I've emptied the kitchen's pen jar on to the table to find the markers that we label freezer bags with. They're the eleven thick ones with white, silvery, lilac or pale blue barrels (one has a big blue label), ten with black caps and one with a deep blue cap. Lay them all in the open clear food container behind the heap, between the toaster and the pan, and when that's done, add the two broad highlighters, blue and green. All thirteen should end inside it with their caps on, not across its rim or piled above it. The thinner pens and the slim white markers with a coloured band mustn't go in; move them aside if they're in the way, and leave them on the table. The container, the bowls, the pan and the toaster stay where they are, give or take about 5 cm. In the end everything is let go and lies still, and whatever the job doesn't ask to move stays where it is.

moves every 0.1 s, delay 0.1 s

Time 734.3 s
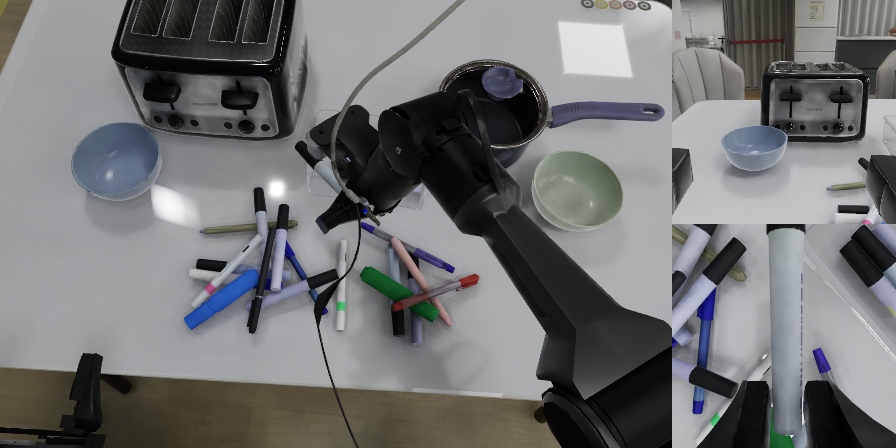C564 R508644323477596516576507565015 L426625274507496600600505494088

R525500533510478495490
R525501532510478495490
R526500532510478494490
R526499534511479494490
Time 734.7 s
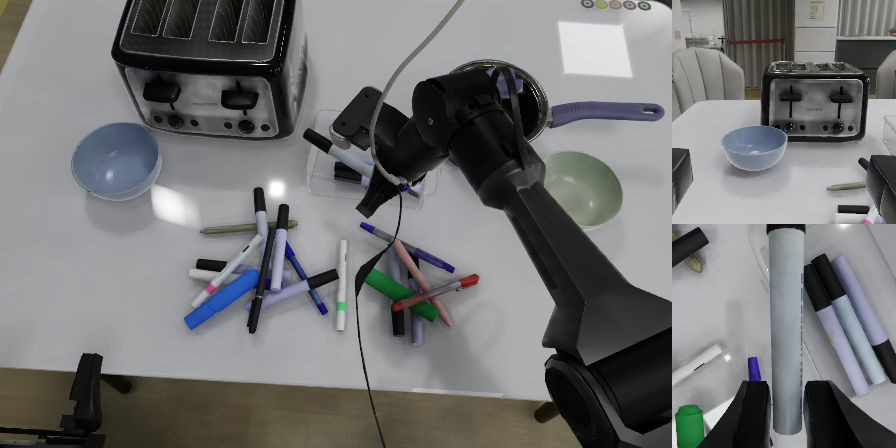C564 R516644334477595521557495582015 L426625274507496600600505494088

R527500535511479494490
R528500536511479494490
R524512534509480494490
R518522530506482494490
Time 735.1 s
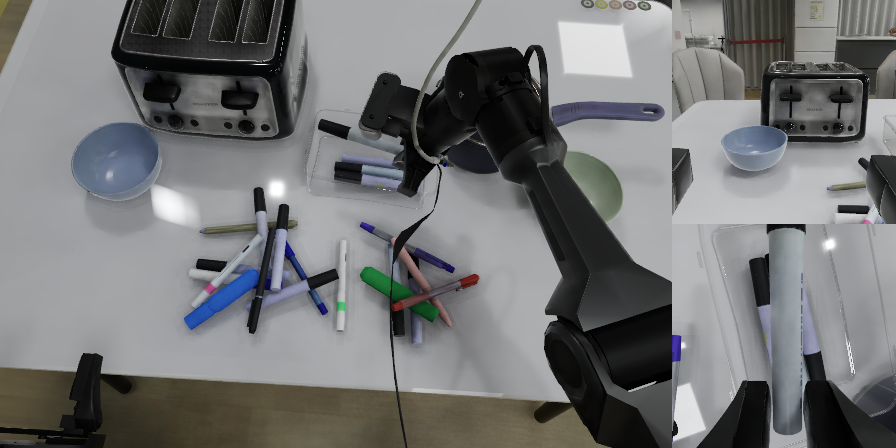C564 R525645345478594527534481592015 L426625274507496600600505494088

R512523522504486495490
R504523515501492498490
R500519510500496500490
R499516508500499501490
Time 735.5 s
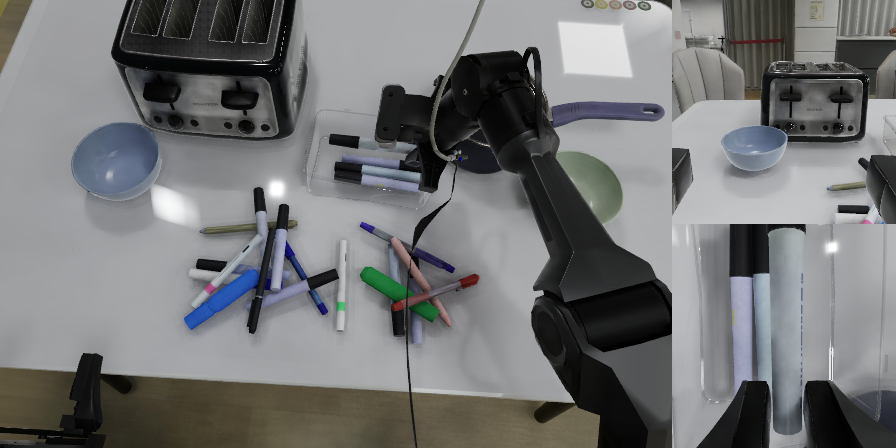C564 R528654351480595525517479596015 L426625274507496600600505494088

R499513507500500501490
R499510506500501501490
R499507505
R499505505500501501490
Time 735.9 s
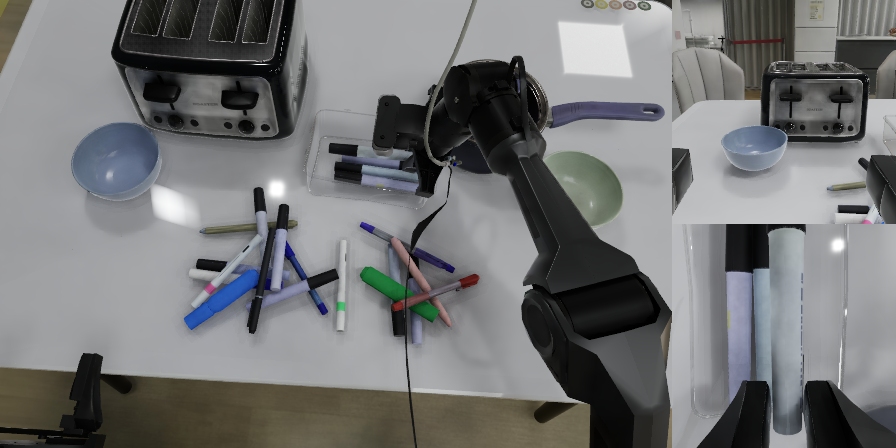C564 R528660352480595523516480597015 L426625274507496600600505494088

R498503505
R498503504500501501490
R498504503
R499502503
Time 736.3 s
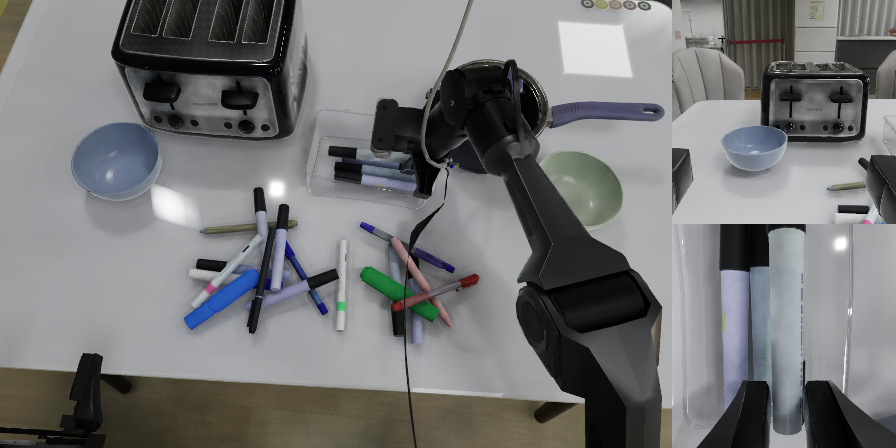C564 R528663353480596522516481597015 L426625274507496600600505494088

R499499503500501501514
R499497502500501501511
R499495501500500501507
R499496500
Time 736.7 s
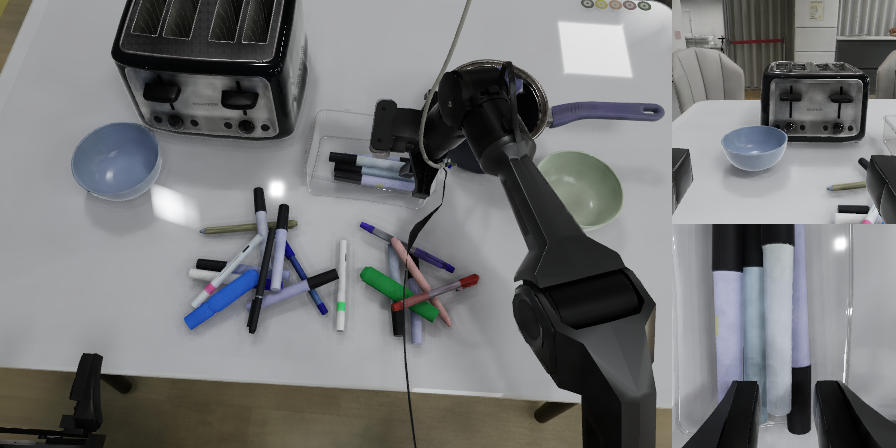C564 R528664353480595522516481597025 L426625274507496600600505494088

R500496499
R500498498
R500499498
hold
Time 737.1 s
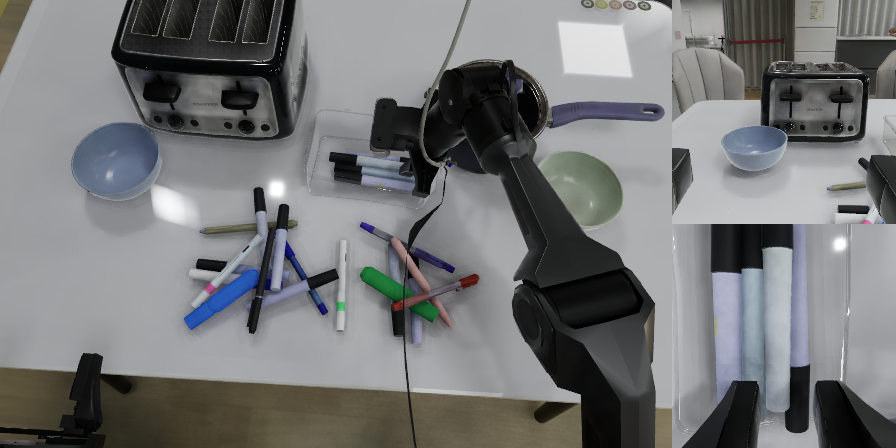C564 R528663353480595522516481597025 L426625274507496600600505494088

hold
hold
hold
hold
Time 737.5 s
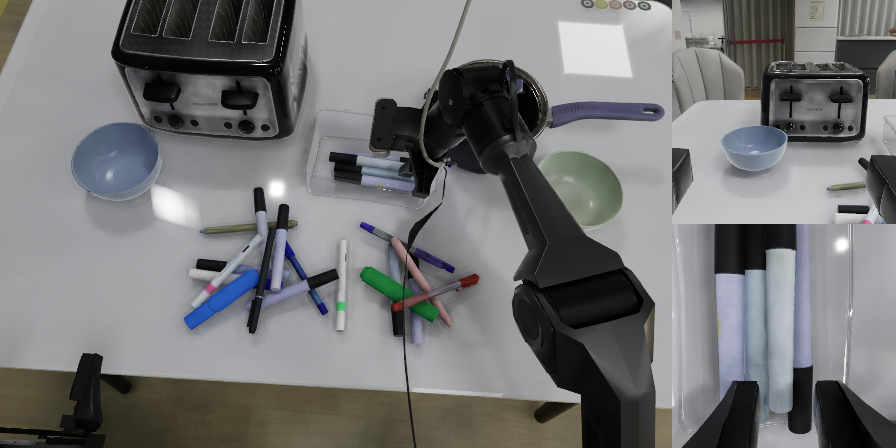C564 R527664353480596522516481597025 L426625274507496600600505494088

R503484497502501501500 L508494504495504496460
R505470494503501501500 L516488508490507491460
R505471494503501501500 L515486507491507491460
R508469490502502500500 L517486509490507490470
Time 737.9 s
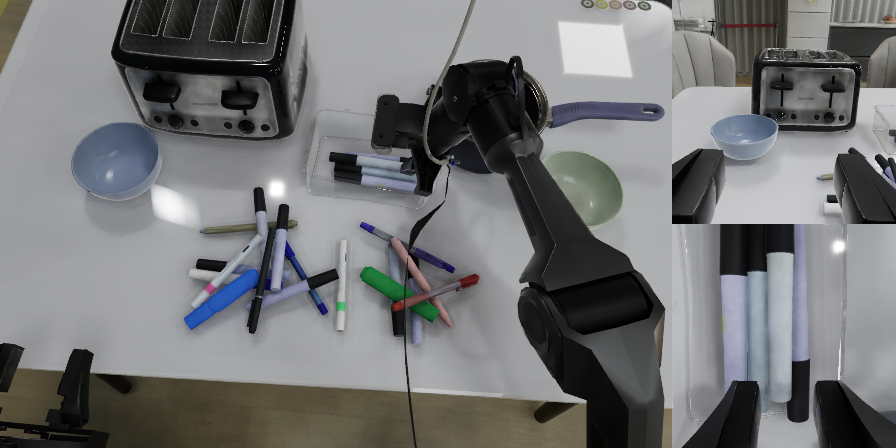C564 R528659352479595524516480597025 L428625275511503599599501489047

R511469484501503500500 L520491512486507490483
R509478486 L516493510489506493495
R512477483501504499500 L516494511488505493500
R515477479501505498500 L517497513485506493500
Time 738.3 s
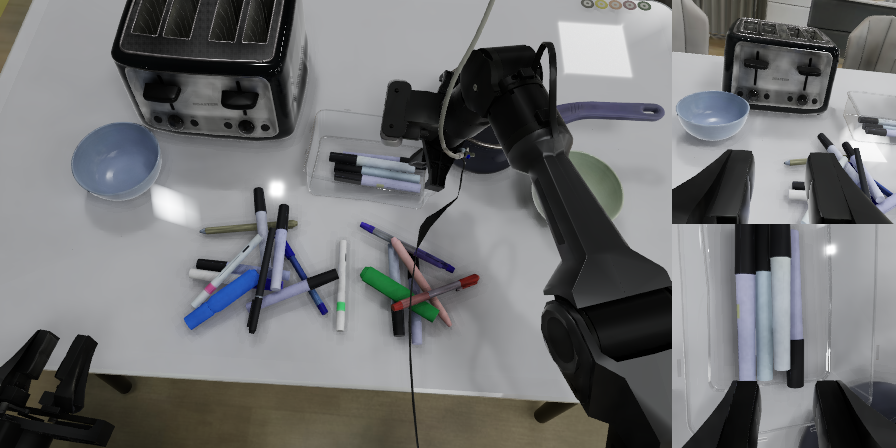C564 R530648348479594526517478596025 L433625278518517597598490483024

R513483483500504498500 L515496511488505495500
R516483482500505498500 L515498511487505495500
R519485476499506497500 L517501512484505494500
R517491479498505497500 L514500510487504495500
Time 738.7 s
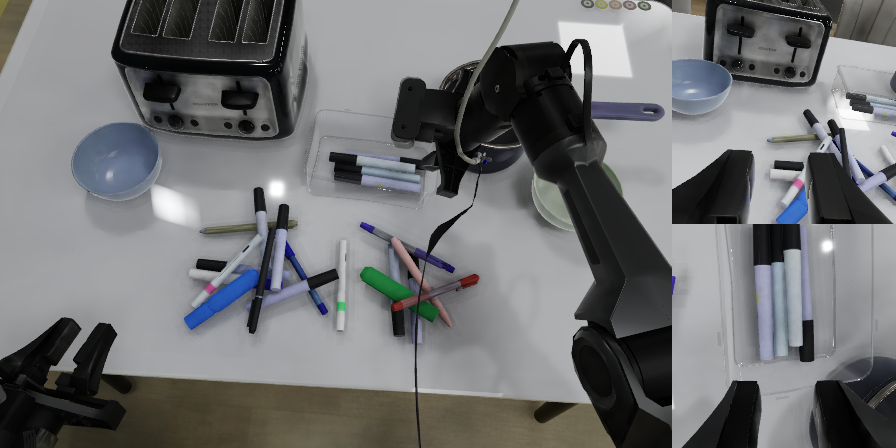C564 R532640341480594527521477595025 L437626281524532592597483481024

R518490477498506497500 L520501510486504496500
R521491473498507496500 L526503510483505498500
R518495478498506496500 L523501508486504498500
R519496477498506496500 L524504508486502500500
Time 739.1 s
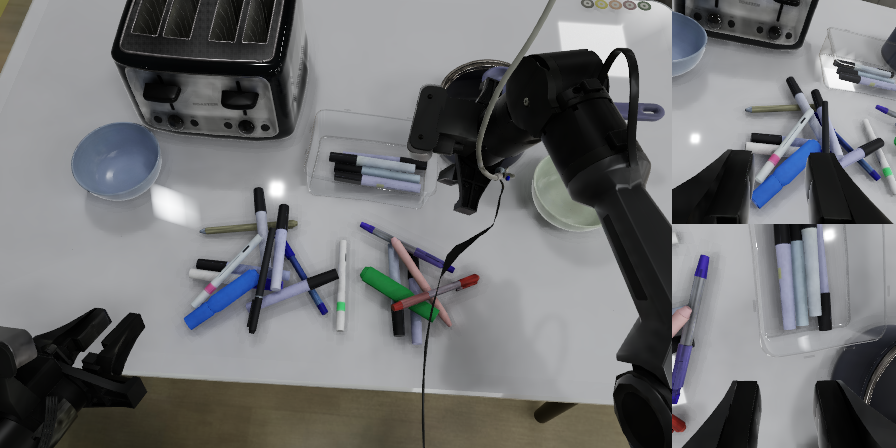C564 R537634333483595527526478594025 L444629284529548583595476480024

R521497472498506496500 L529508509484502502500
R518501478498505496500 L523504507487501502500
R520503476498505496500 L523508507487501505500
R523506472497506496500 L526514506485501508500
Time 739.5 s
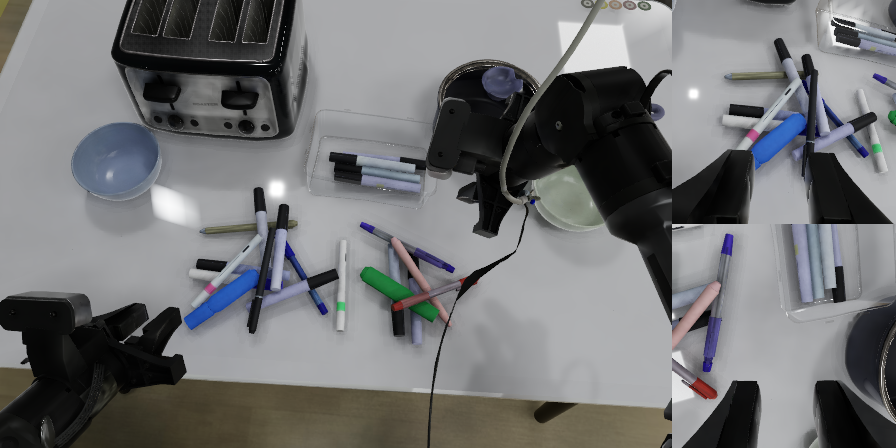C564 R541629324485595527530478593025 L452634286530563572595475483024

R519508478497505496500 L520509504489501507500
R519509480497505496500 L520512503490501509500
R520512478497505496500 L522515502489501511500
R519513478497505496500 L521515502490501512500
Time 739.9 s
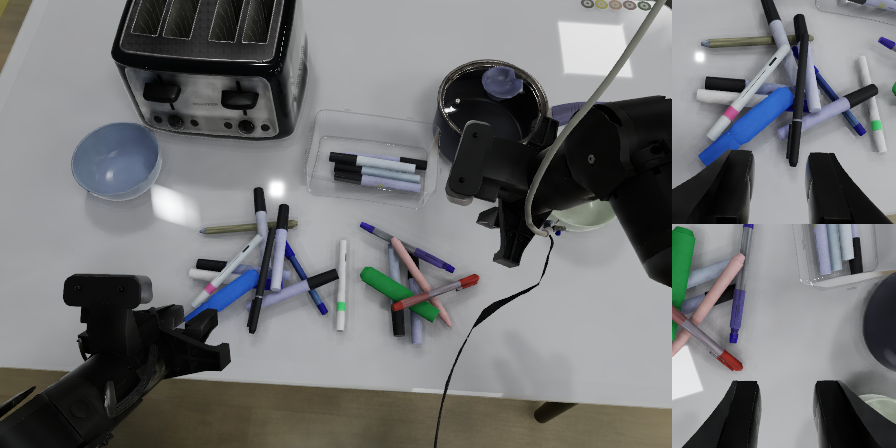C564 R546628314488596527534479592025 L461641287526576560597480484024

R519513479497505495500 L519518503493501513500
R518513481498505496500 L516520503495501513500
R518514483498504496500 L513518504497501512500
R515514488498503496500 L509512504498500511500
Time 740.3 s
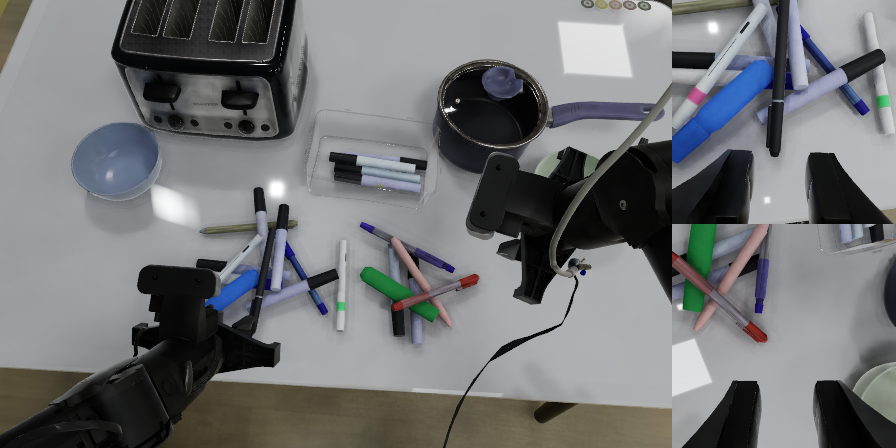C564 R550627304490596526538479590025 L470650287518584551598490482024

R514515491498503496500 L502505505500499508500
R513515492498503496500 L497500505502499506500
R512515494497503496500 L493497505502498505500
R511515496497502497500 L494495505503499504500
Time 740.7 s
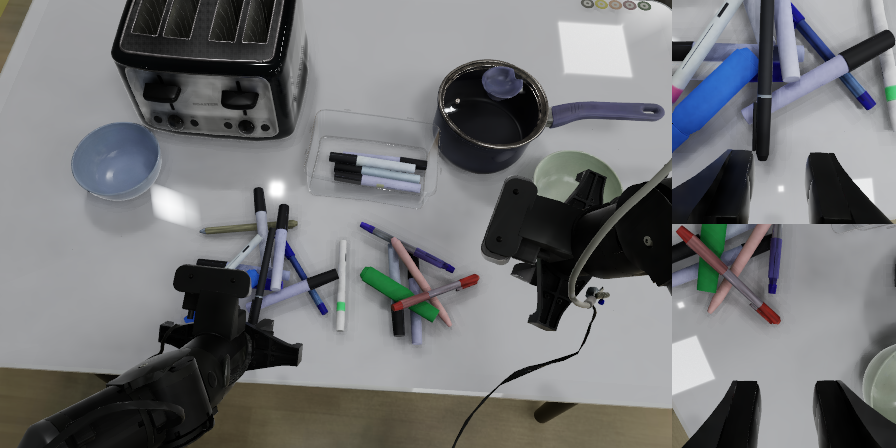C564 R553627299492596526540479589025 L473656288514587548598495481024

R510515497497502497500 L494494505503499504500
R510515497497502497500 L494492505503499503500
R509515498497502497500 L494492505503499503500
R509516498497501496500 L493492505503499503500
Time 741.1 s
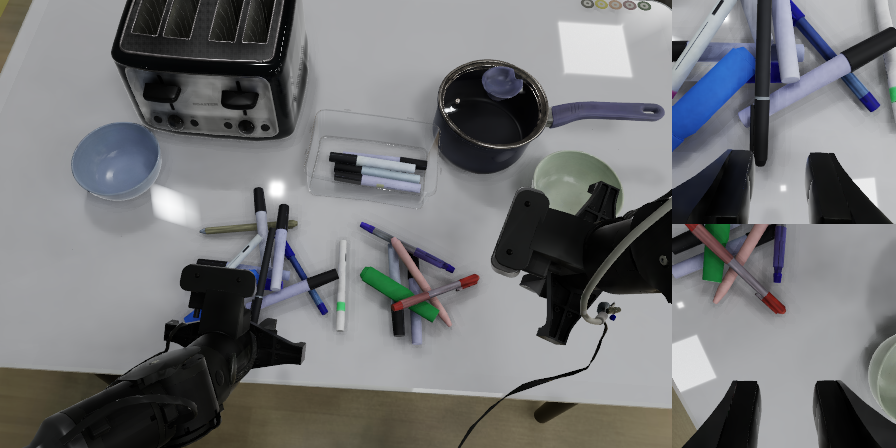C564 R555627296492596527541478589025 L474658288513587548598496481024

R508516500497501496500 L492492505503498504500
R507516502497501497500 L492490504503498504500
R506515505497501497500 L491489504503498503500
R505515506497501497500 L491487504503498503500
